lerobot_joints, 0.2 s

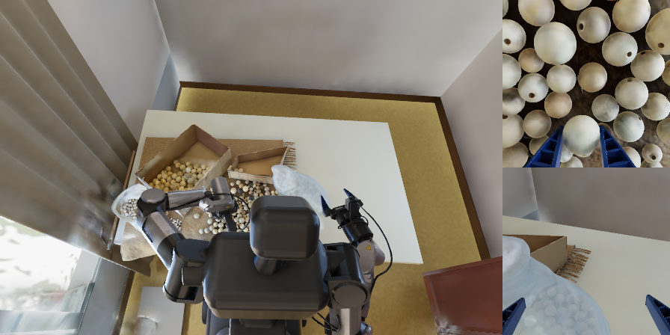R joints 30 -13 -29 -132 96 -46 32, 334 -305 236, 92 29 -28, 31 -95 2, 101. L joints -57 52 -76 -109 -119 -72 -8, 298 164 37, -1 -1 -100, -43 90 0, 28. Camera -102 42 1315, 46 0 -89, 2 -100 1
{"right_j1.pos": 30.4, "right_j2.pos": -12.8, "right_j3.pos": -28.7, "right_j4.pos": -132.4, "right_j5.pos": 95.8, "right_j6.pos": -46.0, "right_j7.pos": 32.4, "right_grip.pos": 100, "left_j1.pos": -57.1, "left_j2.pos": 52.5, "left_j3.pos": -75.9, "left_j4.pos": -108.5, "left_j5.pos": -119.3, "left_j6.pos": -71.9, "left_j7.pos": -7.7, "left_grip.pos": 28}

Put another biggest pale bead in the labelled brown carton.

{"right_j1.pos": 30.4, "right_j2.pos": -12.8, "right_j3.pos": -28.7, "right_j4.pos": -132.4, "right_j5.pos": 95.8, "right_j6.pos": -46.0, "right_j7.pos": 32.4, "right_grip.pos": 100, "left_j1.pos": -59.0, "left_j2.pos": 53.6, "left_j3.pos": -76.5, "left_j4.pos": -110.0, "left_j5.pos": -117.9, "left_j6.pos": -72.0, "left_j7.pos": -8.8, "left_grip.pos": 22}
